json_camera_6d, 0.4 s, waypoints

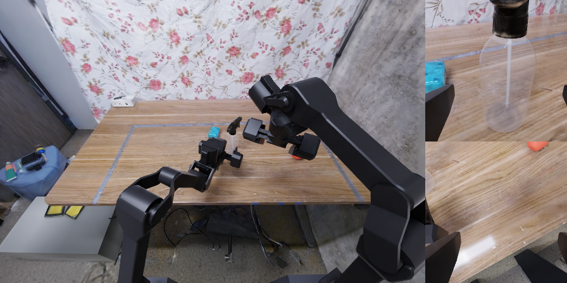R 194 15 517, 24 35 91, 87 32 -36, 76. L 61 19 741, 45 -46 76, 89 31 -34, 85. Camera 644, -2 -69 -72
{"right": {"position": [0.194, 0.015, 0.517], "rotation": [0.418, -0.880, 0.225, 0.875, 0.324, -0.360], "gripper": 0.076}, "left": {"position": [0.061, 0.019, 0.741], "rotation": [0.079, -0.830, -0.552, 0.890, 0.308, -0.337], "gripper": 0.085}}

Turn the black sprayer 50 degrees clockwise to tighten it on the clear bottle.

{"done": true}
